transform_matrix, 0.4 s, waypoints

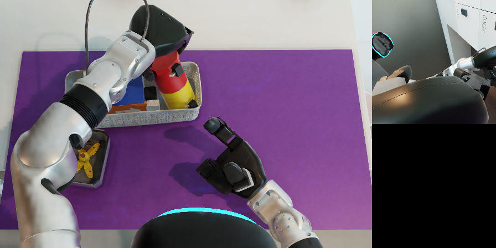R 261 -15 159, 9 33 94, 90 38 -22, 71, tips -33 40 137, -36 122 128, -56 41 57. L 416 87 120, -2 3 -100, 81 -59 -3, 55, tips 7 51 133, 7 116 137, 44 42 57. Camera 13 6 855, 37 4 -93, 8 -100 -1
right matrix: 0.425 0.901 0.090 0.261 -0.867 0.377 0.327 -0.015 0.261 -0.217 0.941 0.159; gripper: 0.071; thumb: -0.033 0.040 0.137; index: -0.036 0.122 0.128; middle: -0.056 0.041 0.057
left matrix: 0.593 0.805 -0.016 0.416 0.805 -0.592 0.032 0.087 0.017 -0.032 -0.999 0.120; gripper: 0.055; thumb: 0.007 0.051 0.133; index: 0.007 0.116 0.137; middle: 0.044 0.042 0.057

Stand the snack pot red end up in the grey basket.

right matrix: 0.426 0.900 0.091 0.260 -0.867 0.378 0.325 -0.015 0.258 -0.217 0.941 0.159; gripper: 0.075; thumb: -0.032 0.041 0.137; index: -0.035 0.121 0.128
left matrix: 0.598 0.801 0.015 0.415 0.799 -0.598 0.058 0.085 0.056 -0.023 -0.998 0.122; gripper: 0.011
